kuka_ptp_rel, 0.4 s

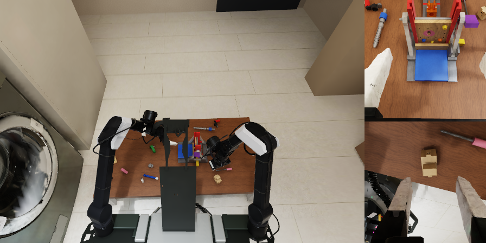R joints 33 97 -45 12 -16 9, 247 -198 409, 5 1 -100, 35 -94 0, 47. L joints -24 113 -82 5 -44 60, 398 30 495, 0 -89 -46, -100 0 0, 100. Camera -175 -26 1455, 57 1 -82, 0 -100 -2

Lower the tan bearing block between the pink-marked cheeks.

R: PTP_REL {A1 -1.35, A2 4.56, A3 7.31, A4 -10.50, A5 0.74, A6 -3.72}
R: GRIP(47.6)
L: GRIP(101.0)
